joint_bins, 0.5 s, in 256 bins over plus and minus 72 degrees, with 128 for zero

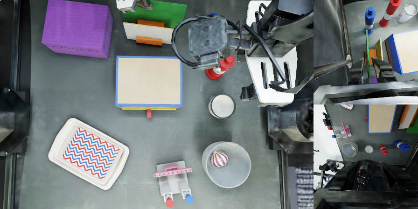R joints -20 -5 -9 9 107 -15, 78 -170 319, -17 -2 -98, 98 -3 -17, 62. L joints 44 28 -16 -28 59 59, 322 0 140, -7 -52 -85, -99 12 1, 25. Camera -5 -1 700, 8 -3 -100, 0 -100 3

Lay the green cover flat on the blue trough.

128 128 128 128 128 128 254 128 128 128 128 128 127 0
